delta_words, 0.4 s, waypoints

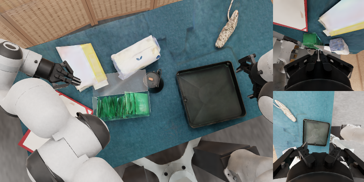R 367 713 169, 0 100 -3, 33 -2 -94, 85. L -253 876 214, 82 50 -27, 24 13 96, 6. Camera 1022, 0 98 20, 100 0 0

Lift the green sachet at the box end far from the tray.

L right 18 up 16 near 33 tipaway 20 cw 27 tipleft 14 open 13
